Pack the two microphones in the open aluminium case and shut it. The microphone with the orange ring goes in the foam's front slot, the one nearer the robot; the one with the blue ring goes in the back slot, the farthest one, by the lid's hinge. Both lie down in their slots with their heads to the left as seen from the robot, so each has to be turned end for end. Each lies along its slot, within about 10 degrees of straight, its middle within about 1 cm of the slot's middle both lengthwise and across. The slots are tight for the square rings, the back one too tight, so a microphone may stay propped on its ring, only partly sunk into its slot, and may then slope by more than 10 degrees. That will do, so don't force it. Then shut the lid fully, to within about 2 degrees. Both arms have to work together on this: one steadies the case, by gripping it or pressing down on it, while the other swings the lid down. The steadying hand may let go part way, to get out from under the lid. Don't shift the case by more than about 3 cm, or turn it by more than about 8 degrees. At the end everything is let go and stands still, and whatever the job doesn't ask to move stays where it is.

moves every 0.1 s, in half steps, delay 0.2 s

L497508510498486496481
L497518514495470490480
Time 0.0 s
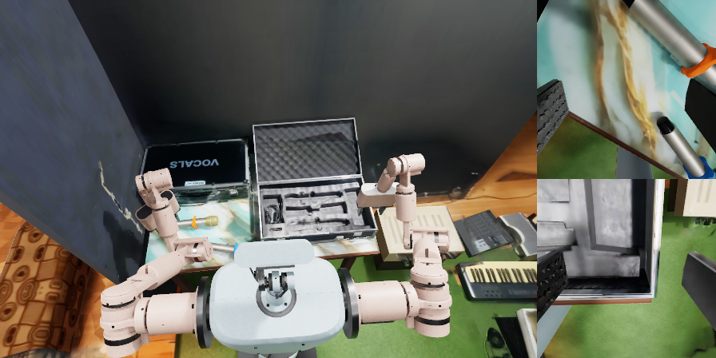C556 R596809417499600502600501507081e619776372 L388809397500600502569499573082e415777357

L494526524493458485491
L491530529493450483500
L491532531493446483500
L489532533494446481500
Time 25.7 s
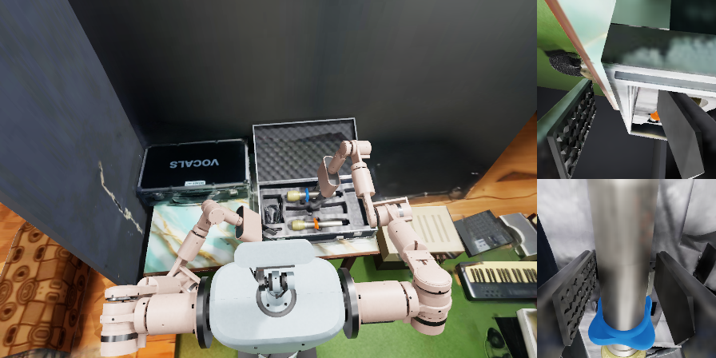C556 R545826448478597498511500401053e586759386 L498824392572569495491517598042e410794338

hold
hold
hold
hold
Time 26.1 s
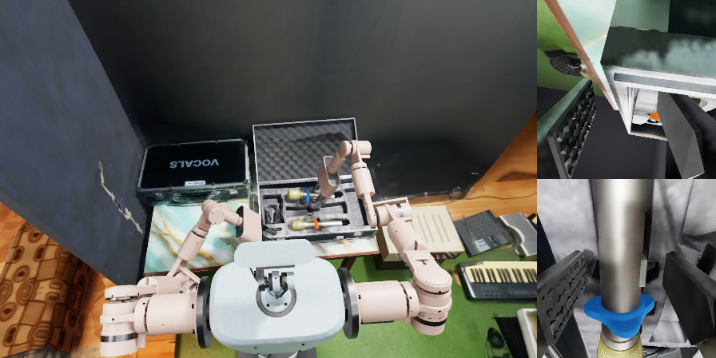C556 R545826448478597498511500401053e586758386 L498824392572569495491517598042e410794338

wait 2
R500474500
R500448500
R517422512499510508528
R532408519499520514527 Le477494510
R558430531498532524508 L500500500500500500460e473494512
R575460539495542530500 L498502502500500500460
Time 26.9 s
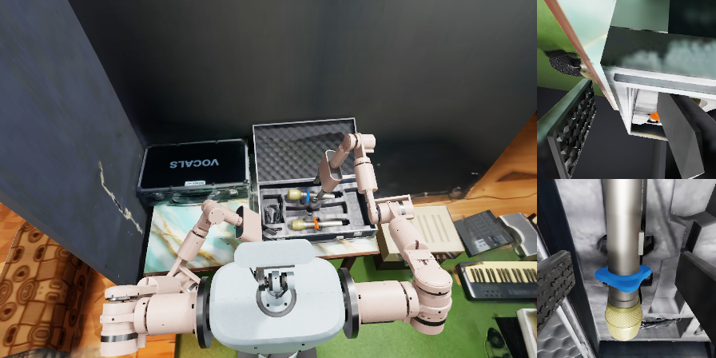C556 R547812450472596499504500400080e590756387 L498824392572569495490517598042e410794339

R587476542493546532500 L500500500500500500485
R585478542495546534500 L502500498500500500491
R583478541495546534500 L500500500498500500491
R583480541495544534500 L500500500498500500491e479494510
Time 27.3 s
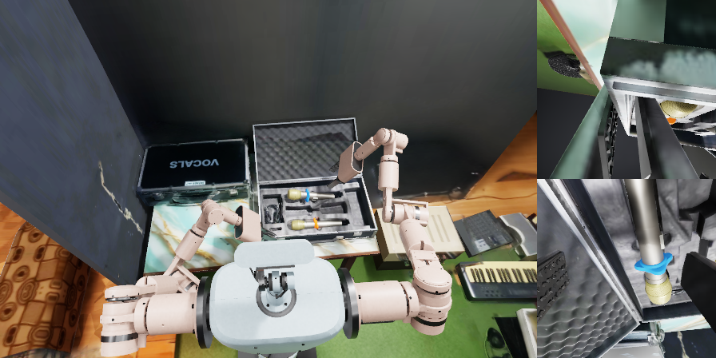C556 R562803459451587508473494404080e601757387 L497824393572570495490516598011e407793340

R583480541495546532500 Le479496508
R583478539495546532500
R581480539495544532500
R581482541495546534500
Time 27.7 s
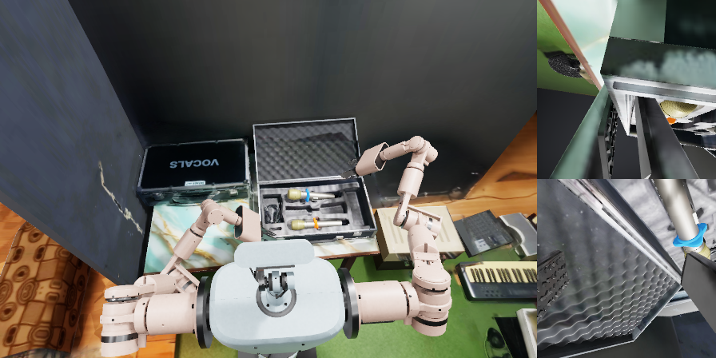C556 R579799467437574524446481418080e612761385 L497824393572569495490517598011e405793341

R572492544495546534500
R564502548495544532500
R535530553495542532500e483524490
R511554559495540530500e467528491
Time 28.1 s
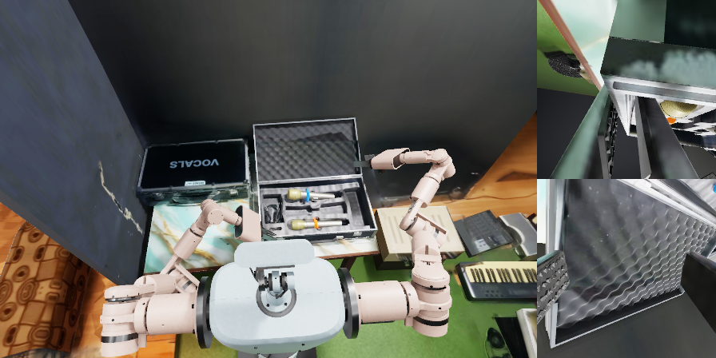C556 R594796478432558545429462441080e615765382 L497824393572569495490517598011e404793341

R492558549494530522500 Le488498503
R485548535497518514500 Le488498505
R490524517499508508500
R496506504
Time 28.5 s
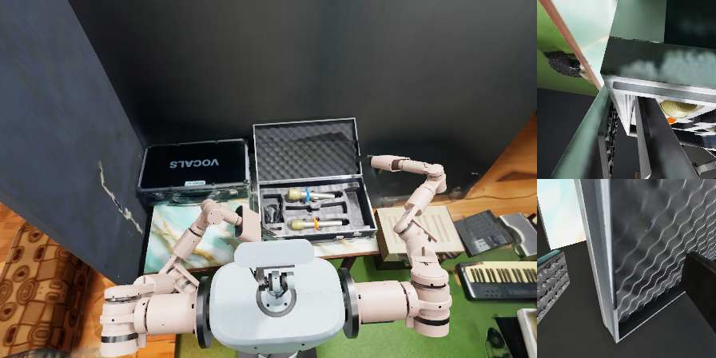C556 R595806488436549559424449459080e612769380 L497824393572569495490517598011e404792341

hold
hold
hold
R483510515
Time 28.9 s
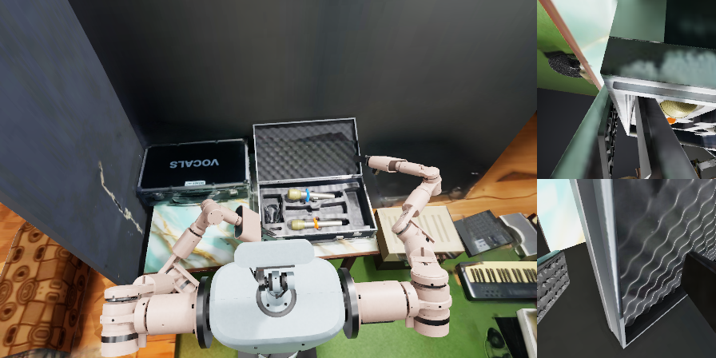C556 R595808488435548559424448460080e611769381 L497824393572569495490517598011e403792342

R466522527
R455528536
R450530540
R462496519506492499500
R476460496514482495500
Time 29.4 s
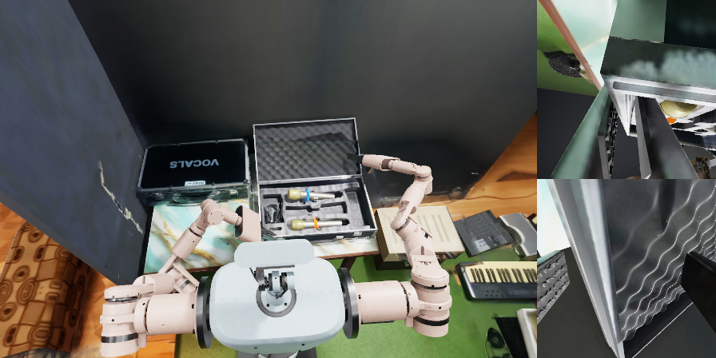C556 R587813496435548560425448460080e610766383 L497824393572569495490517598011e403792342

R492438475525470488490
R503418464533462485489
R510416453536462483484
R513420447538464479487
